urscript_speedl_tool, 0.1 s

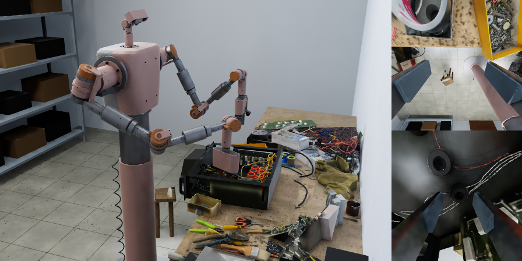R 129 839 1588, -3 99 -12, 61 -8 -79, 43. L 253 740 2124, -1 100 -2, -35 -2 -94, 78. Camera 879, 0 34 94, 100 0 0

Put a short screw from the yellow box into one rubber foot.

speedl(in_tool([-0.017, 0.007, -0.176, 0.00, 0.00, 0.00]), a=5) # right
rq_move(113) # right
speedl(in_tool([0.000, 0.000, 0.000, 0.00, 0.00, 0.00]), a=5) # left
rq_move(0) # left
